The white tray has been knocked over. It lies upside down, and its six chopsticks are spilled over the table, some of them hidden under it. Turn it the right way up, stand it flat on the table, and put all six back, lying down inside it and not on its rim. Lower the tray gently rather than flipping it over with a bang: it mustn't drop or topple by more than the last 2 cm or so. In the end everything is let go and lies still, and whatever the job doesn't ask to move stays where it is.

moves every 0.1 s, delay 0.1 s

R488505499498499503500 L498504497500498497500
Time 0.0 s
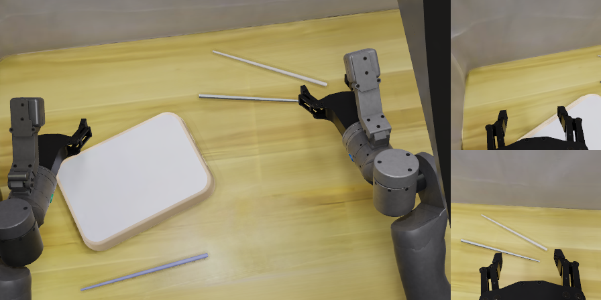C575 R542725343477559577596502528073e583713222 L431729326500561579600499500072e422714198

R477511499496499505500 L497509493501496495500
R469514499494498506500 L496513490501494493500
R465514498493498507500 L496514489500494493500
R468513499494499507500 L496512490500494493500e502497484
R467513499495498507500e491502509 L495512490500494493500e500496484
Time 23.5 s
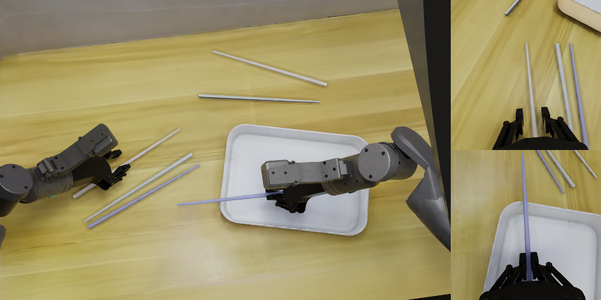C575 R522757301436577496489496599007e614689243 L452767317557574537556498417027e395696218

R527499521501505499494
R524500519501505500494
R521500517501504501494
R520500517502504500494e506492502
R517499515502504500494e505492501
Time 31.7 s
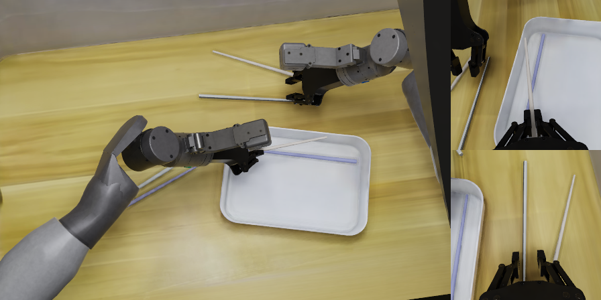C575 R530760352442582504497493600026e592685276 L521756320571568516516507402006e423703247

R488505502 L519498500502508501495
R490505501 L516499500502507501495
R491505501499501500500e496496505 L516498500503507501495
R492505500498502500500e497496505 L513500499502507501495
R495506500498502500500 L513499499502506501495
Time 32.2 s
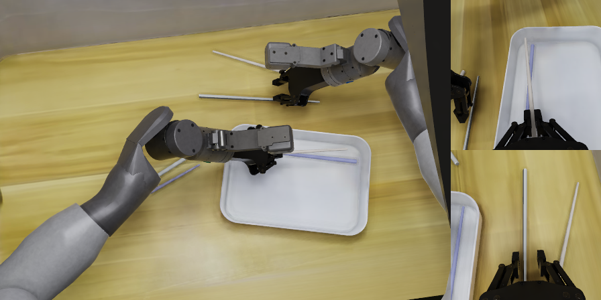C575 R524763352442582503499495600026e587685278 L530757319572569509502510401006e429702253

R494506500499503501500 L511499500502506502495
R496505500499503501500 L510499499502506502495
R497504498 L506498501502503501495
R497504499499502502500 L505499500501503501495
R498505499499503502500 L506499500501504502495
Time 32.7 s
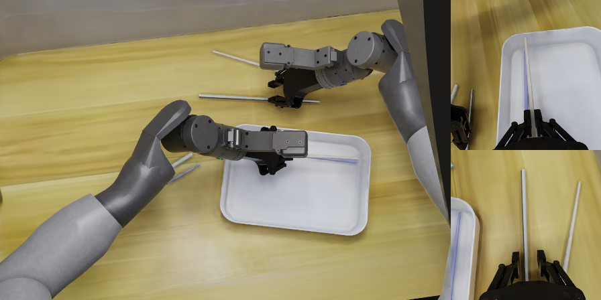C575 R522765353441581504503497600026e586686278 L534758318570572504494512401006e433700257

R499504499 L506498501501503501495
R499504499499501501500 L505499501
R499505500499501502500 L505501500501502500495
R499503500 L504500500
L502498501
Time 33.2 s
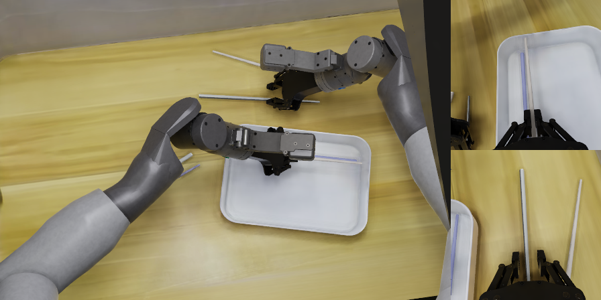C575 R522768352440580504505498600026e584687278 L536759317569573502490513401006e436699258

L500498502
L500497501
L501497501
L500498501
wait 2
R500505500 L501509500
R501510499499500499500 L501520500499500501495
R502511499 L500525499
R501510499 L501523499
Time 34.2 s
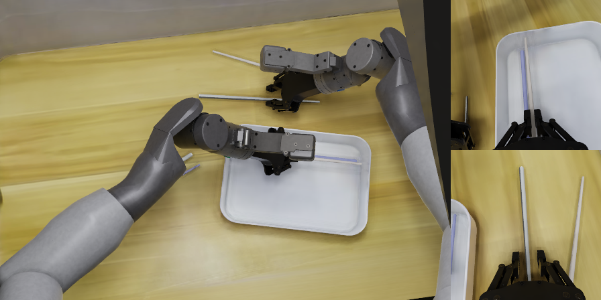C575 R522771352440580504505499600026e583688278 L536764318568573502489513401006e437699258

R501507501 L500518499
R501505501 L500514498
R502504500500499499475 L500507499500499500514
R502504499500499499475 L500503499500499500512
R503503500500500499486 L500502499500500500509
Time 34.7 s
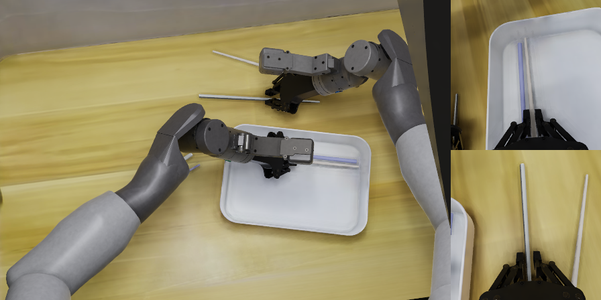C575 R521773352439579503504499600006e581688279 L537769318568573503490513401016e440700258

R503502500 L499502499
R502501500 L499502499
R502501500
R502501500
R504491495 L490489498
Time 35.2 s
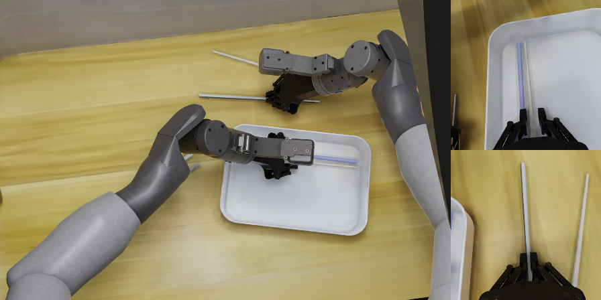C575 R521773352439579503504499600006e583688278 L537769318568573502490513401017e438700257

R507480491 L481477497
R507477486 L473477498
R506479483 L469482497
R507482481 L466486497
R503488488 L480491498e479494497
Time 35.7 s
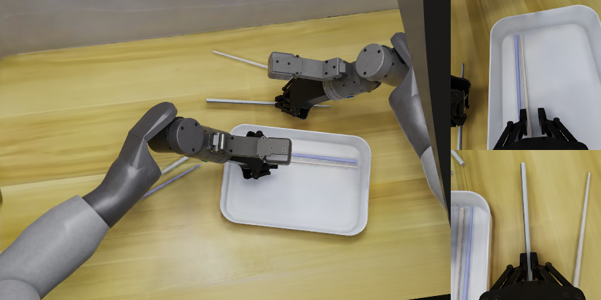C575 R526764345441580503505499600006e594686273 L523761316568573502490513401017e426699254

R502491488e515493494 L479494498499497500500e480495495
R504489485500499502496e518492492 L470494497499496501500
R508490483 L466494498499495501500
R506491483499499501496 L468495497499492501500
R505491482 L466496496498490501500
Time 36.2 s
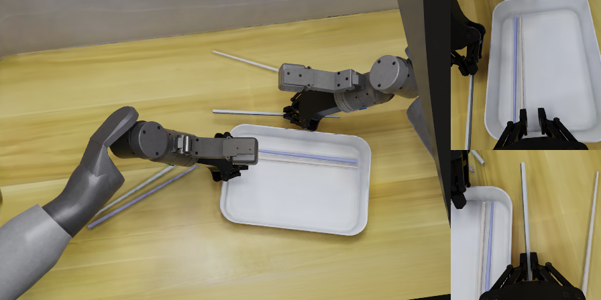C575 R529760338440580502504500600006e603684267 L509758315567574507499511401017e414697249

R504493486499499502496 L474498496498492501500
R504495485 L475499498499492500500
R505494483 L471499498499490500500
R506495482499500501496 L467503499498488501500
R505495482 L472502498498489500500
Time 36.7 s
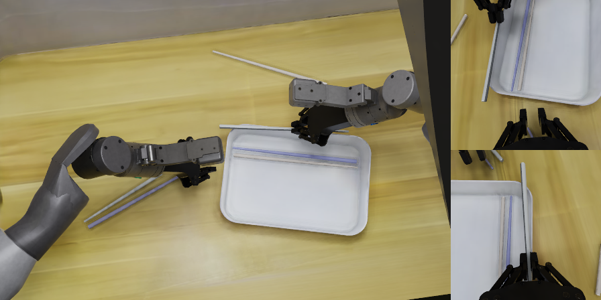C575 R533758330438579501503501600006e609681262 L493758314563576517517508402017e404696239

R505497484498500501496 L475503498499489499500
R504497485 L476504499499489499500
R504498486499501501496 L479505498499490498500
R503498487 L481505499500491497500
R503499488498501500496 L484506499500492497500
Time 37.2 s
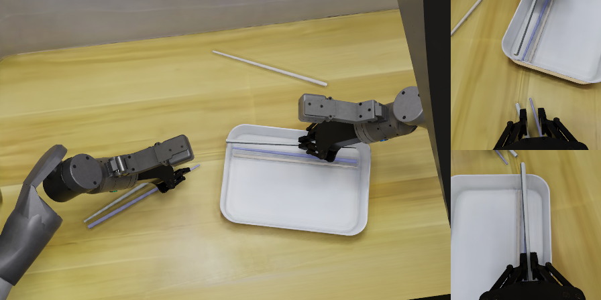C575 R536757322438579500504503600006e614679257 L481760314561574528535506407017e399697229

R502499489 L485506499500492497500
R501499490499502500496 L487505499500492496500
R501499490 L488506500500493496500
R501499491499501500496 L490506500500493495500
R501499493498502500496 L491507500500494495500
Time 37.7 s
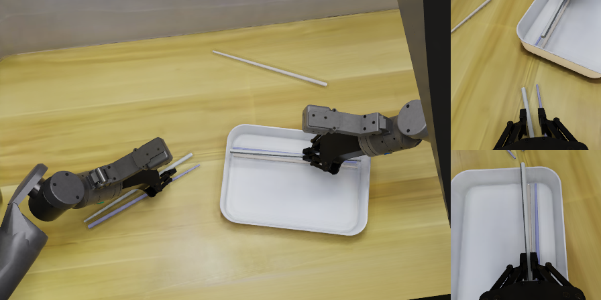C575 R538758317439579500507506600006e617677254 L475763314562569537548504412017e397697221

R500499496 L494506499499496497500
R499499496 L495505500499497497500
R499499495499502500496 L495504501500496496500
R499498496 L495505501500496496500
R500499496 L497506500500498497500
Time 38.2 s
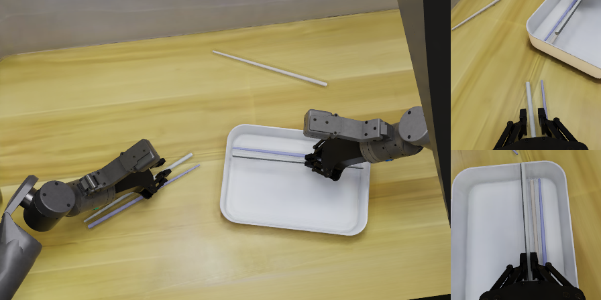C575 R539759315440580500510508599006e618677252 L473765314564565541554500416017e397698218

R500499496 L497507501500498498500
R499499497 L499504500
R498498499
R498497500
R498497500 L501499501
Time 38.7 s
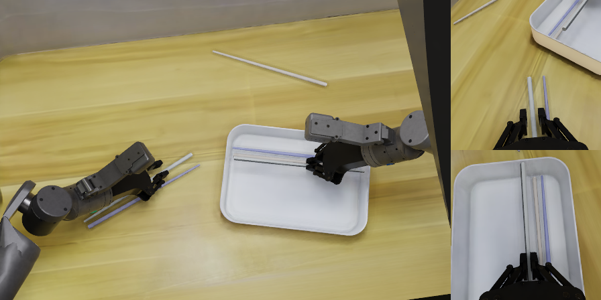C575 R539759314440580500510508599006e619676251 L472767314564564542555500416017e397699216

R498497500 L501499501
R498498500
hold
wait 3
R500510500500501500496 L500504501501500499500
R500521500 L500509501
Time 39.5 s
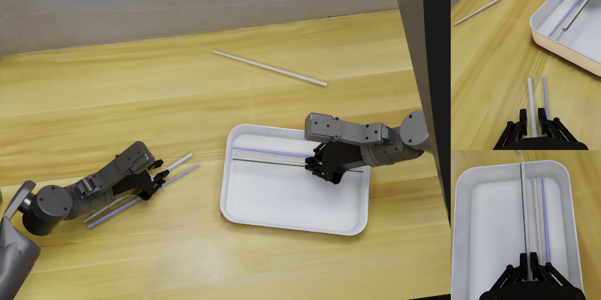C575 R539759314439579501510507599006e618677251 L472767314565563543555500417017e398699217

R501526498 L500512500500501500500
R500524498 L501512499
R500518499 L500509500
R500513498 L500506500
R501507499500501499514 L500504500500500500483
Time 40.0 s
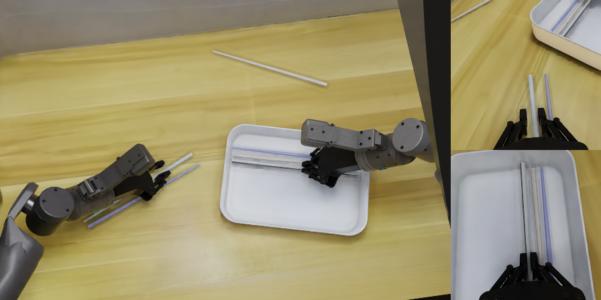C575 R538769314439579501511507599006e616681252 L472772315566562543555500416017e399700217

R501503498499500499513 L499503498499500500483
R500501498499500500509 L499502498499500501493
L499502498499500501494
L500502498500501501494
L500502499
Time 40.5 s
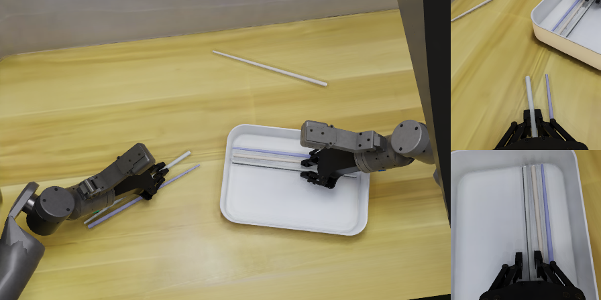C575 R538770314439580501511508599017e616681252 L472772315566562543554500416007e399700217

L500502499
R501488502 L506487499
R500476505 L512473499
R499473516 L523469501501502499494
R498477523 L528473503502503499494
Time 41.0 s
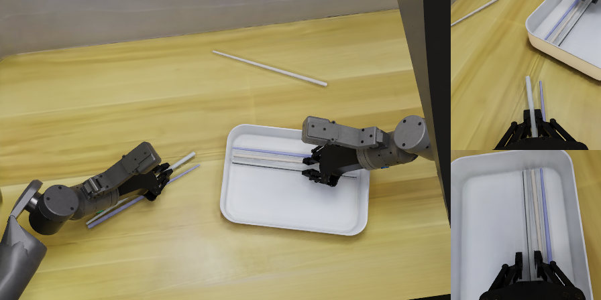C575 R539763316440580500511509599017e616679253 L477766314565564541554499416007e399700218

R497480526 L532475503502503499494
R498486519 L523482502502502499494
R498492520502502501509 L525486501502504499494
R498496524501503501509 L531488501502506499494
R497496528501503501506 L538484501502507498494
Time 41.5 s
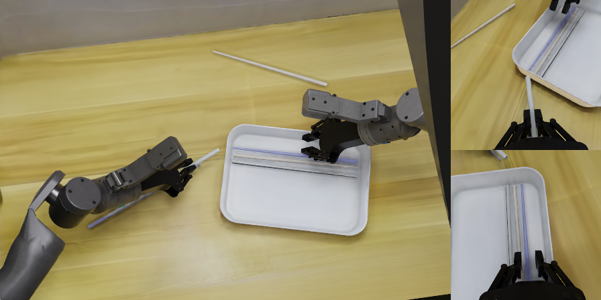C575 R537758326439579502513508599025e613680258 L491758314569562537548500412007e402702222

R497496520 L524489501501505499494
R497498518501502501500 L525491500502505499494
R497500521501503501500 L531493500502506500494
R497501524502504502500 L538491499502507499494
R498500515 L522493501502504499494
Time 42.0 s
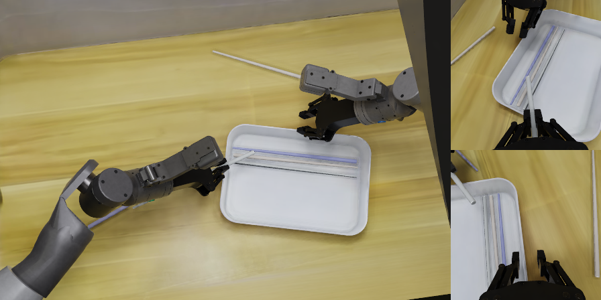C575 R536758337438578506518507598026e608682263 L506754313573561531538501408007e408704229

R498500516501502501500 L522496500502504499494
R496501522501503501500 L530497499502506500494
R496501520501503501500 L532494498502507499494
R497502520501503501500 L530496499503507499494
R497503523502504501500 L533498499503508500494
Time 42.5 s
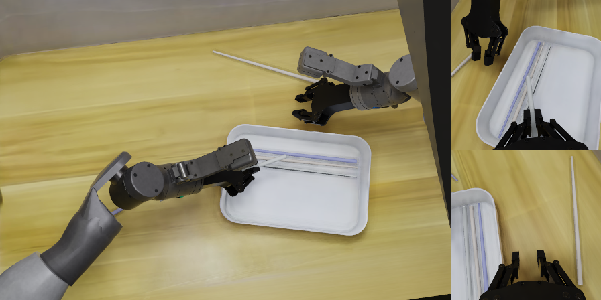C575 R535760345437577510523506597026e603684267 L519754312576560526529504404007e415706236

R497501515 L524497499502506500494
R497502513501502500500 L521497500502505499494
R498503519502503500500 L525500499503507500494
R496503520502503500500 L530499498503508500494
R497504518502502500500 L526499499503508500494
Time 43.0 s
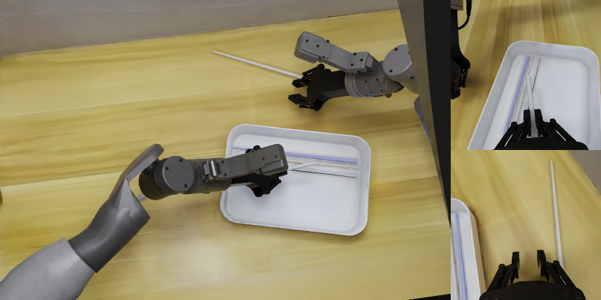C575 R533762354437576516528504596026e597686271 L533754310578559518517507402007e423706243

R497504517502502500500 L523500499504508500494
R497504516 L521500499504507500494
R497503514502502499500 L519501499503507500494
R497503513 L518501499503507500494
R498504511502501499500 L516501500504506501494
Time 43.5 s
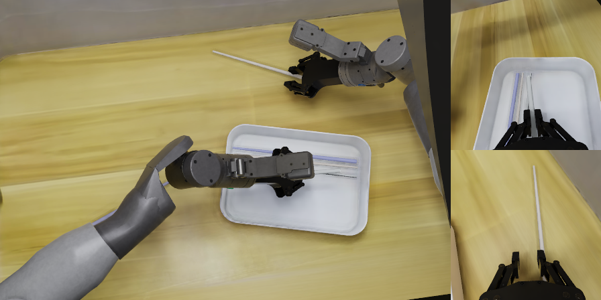C575 R532764361439576520532501595026e591686275 L543756309580559510504512401007e430705249

R498503511502501498500 L514500500504506501494
R498503509502500498500 L513500500503506501494
R498502508 L511501500503505501494
R499501506501500499500 L507499500503503501494
R499501505501500498500 L506499500502503501494
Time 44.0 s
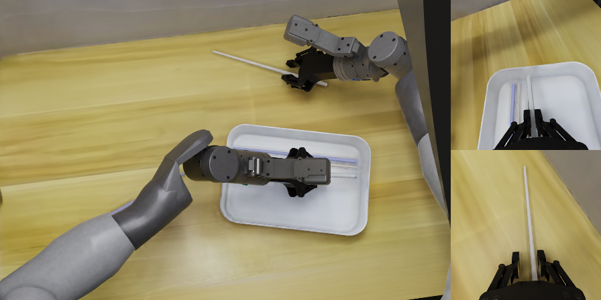C575 R531766365441577522532497595026e587686278 L548757308579561506495517402007e435704253

R499502505502499498500 L507499501502504501494
R499502505 L507499501502503500494
R500503504 L506501501502502500494
R499503504501499499500 L506502500
R500502502 L505500501
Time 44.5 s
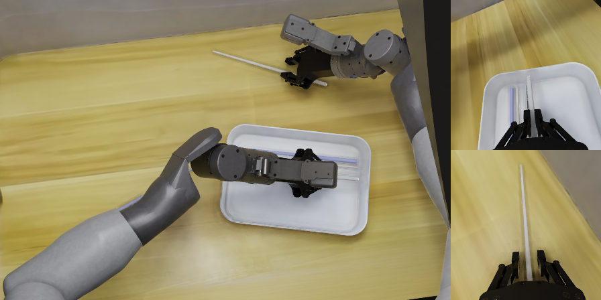C575 R531768367442578523531495595026e584686279 L551759308579562504490518402007e438703254

L503498501
L501498501
L501497501
L501498502
L501497501
L501497501
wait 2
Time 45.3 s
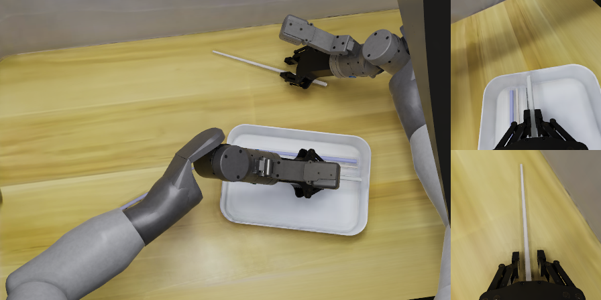C575 R530768367442578523530495595026e583686279 L552758308579562504490519402007e439703254

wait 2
R500504500 L501511500501501501494
R499509500 L502522500
R498510499 L501526499
R498509500 L500525498
R500507500 L500519498
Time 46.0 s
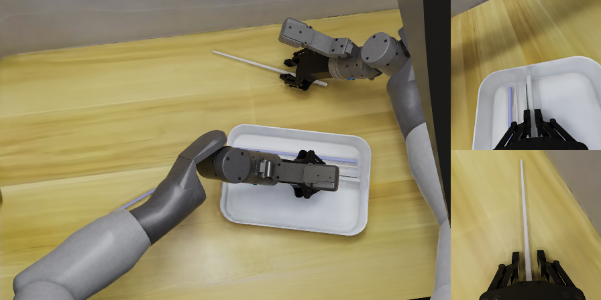C575 R530771367442578523530494595026e581686280 L552766309578562504489521403007e441703254

R499506500 L500514498
R500505498499499499475 L500507498500500500514
R500505497499499499475 L500503498500500500511
R501503498499500499487 L500502498499500500508
R501502499499500500495 L500501498
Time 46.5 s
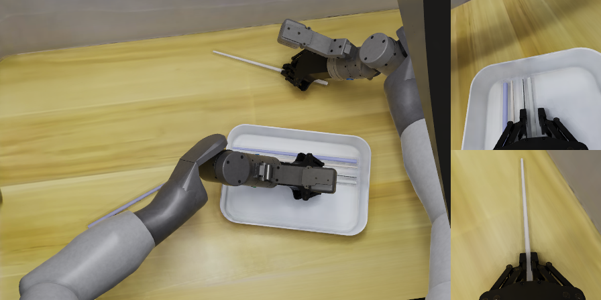C575 R530772368442578523529494595007e580686281 L552769309578562505489521403017e443704254

R501502499500500500495 L500501498
R501502499500501500495
R501493490 L489491499
R503484483 L478481499
R504481478500499500495 L469481502e466494500
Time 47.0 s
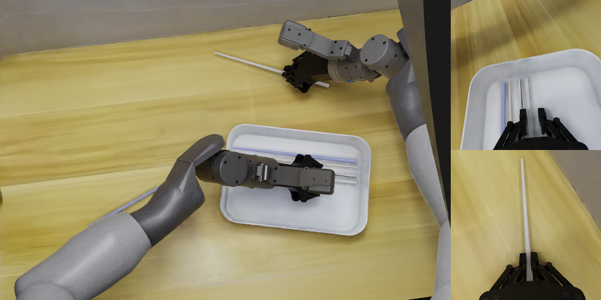C575 R531770364443579523530495595007e585687277 L548766308578562504489519402017e438703253

R503483475 L467484502e466492499
R503485473500498501495 L464488502
R502491484 L478493501
R502493485500498501495 L478494502500499501509
R502490479500497501495 L471492500500499501509
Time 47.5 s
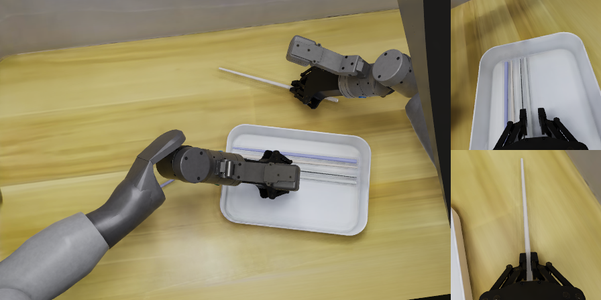C575 R533764354442579521528495596007e599686269 L535761307578562503489519402020e424701251

R505490475499496501495 L462493502500498501506
R502493485 L477495501
R502494486500497500495 L478497500498496502500
R502493481500496501495 L471496498497494503500
R504493478499496501495 L462497500497493503500
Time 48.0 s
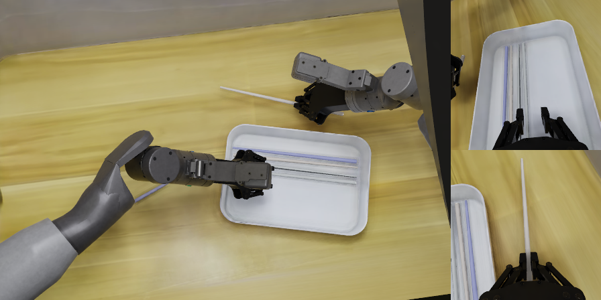C575 R535761344441579516522497598007e606684264 L519758307576565507495517402026e414699247

R502495486 L477498499498496501500
R501495487499498501495 L477499499498495502500
R501494482499497501495 L470499498496493503500
R502495482499496500495 L467500500496492504500
R502495480499496500495 L468500499496492504500
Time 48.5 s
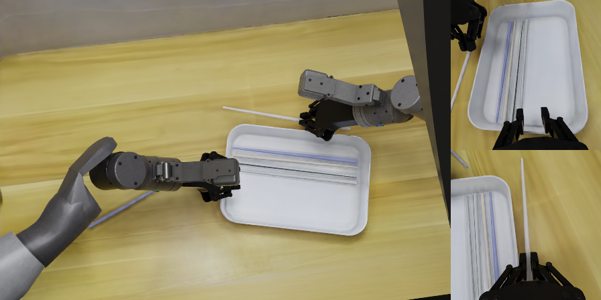C575 R537759335440579511516499599007e611681259 L504758307572569511505510401026e405696240

R502495478499496501495 L466501499496491504500
R502497484499497501495 L474502500498494503500
R502497485499497501495 L476502499498494503500
R501495482499497501495 L472503498496491504500
R502496480499497501495 L468504498496491504500
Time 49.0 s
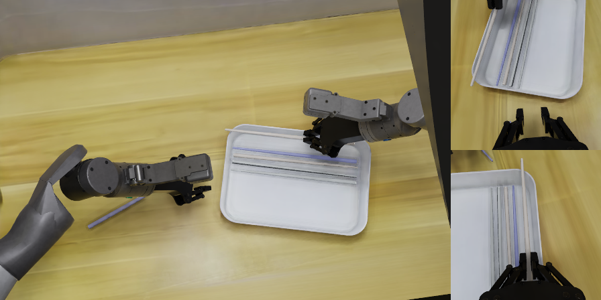C575 R538758325439579505511501599007e615678256 L490759306565574516519505402026e398693234

R502497481499497501495 L472504498497492503500
R502498483498498500495 L474505499497491504500
R501498484498498500495 L476505498497492504500
R500499485 L480504498498493503500
R501500486499499501495 L481505498498493502500e496501488
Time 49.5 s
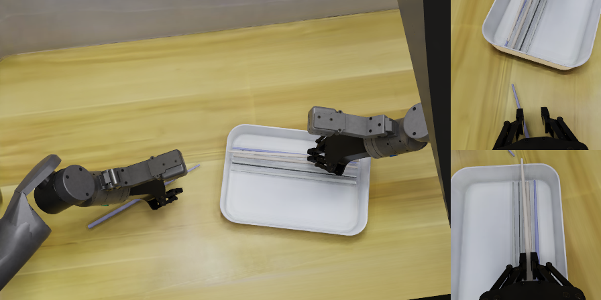C575 R540757316439579501507504600007e619675252 L477762305558579521533501406026e393691228

R500499487 L483505498498493502500e497502488
R501500488499500501495 L483506498498493502500
R500500489 L486505499499494502500
R500500491499500501495 L487505499499495502500
R499499492499501501495 L489504498499495501500
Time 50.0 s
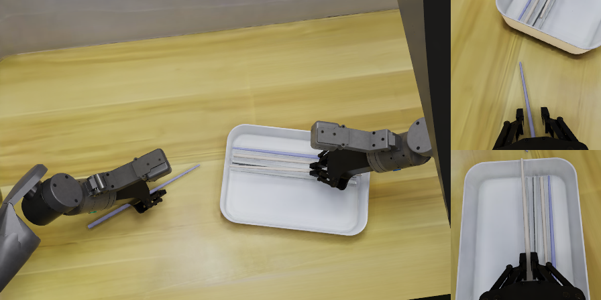C575 R541758310438579499507507600007e621673249 L470765304553581525543500410026e392690223

R500499493499502500495 L490504499500495501500
R500499496 L494503499
R499499497500501501495 L495503499500498500500
R499499496500502501495 L494503500
R500499496 L494503499500498500500
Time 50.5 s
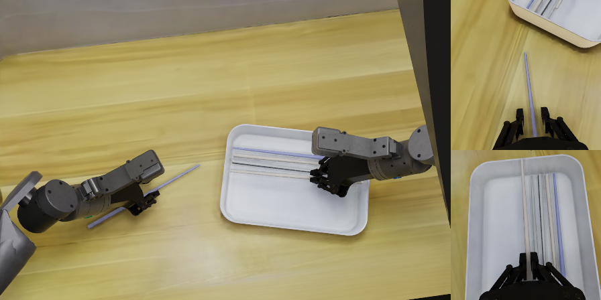C575 R541759307438579499510508599007e622672247 L467766304551582528548500412026e391690221

R500499496 L494504500
R499500496500501501495e501502494 L495505500
R499499498e500503495 L496504500
R498499499 L497502500
R498498500 L498501500
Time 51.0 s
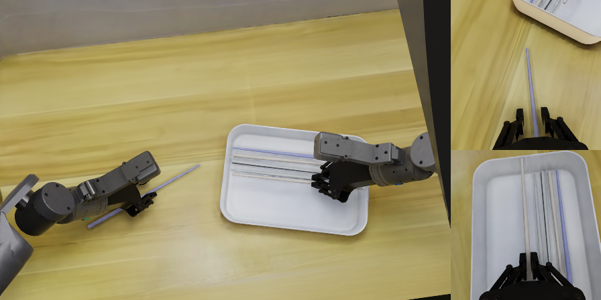C575 R542759306438579500511509599007e623672246 L465768304551581528549500413026e391690220

R498498500 L498501500
R498498501 L498501500
R498498501
hold
hold
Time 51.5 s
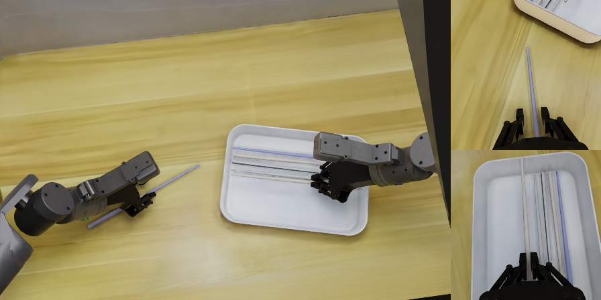C575 R541759306438578500511509599007e622673246 L465768304550582528549500413026e391690220

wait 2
R500511500 L500504499500499500500
R500521500 L500509498
R501526499 L500510497
R501524499 L502509498
R501518499 L502507500
R502513499 L502506500
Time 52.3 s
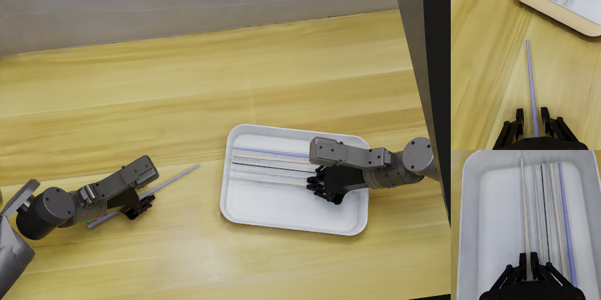C575 R540768306437578500511508599007e620677246 L464772303550582529550500413026e391691219

R502507499500500500514 L501504499499499500474
R502503499500500500512 L500504498499499500474
R501502499500500499509 L501503498499500500486
R502502500 L501501499500500500495
L501501499500500500495
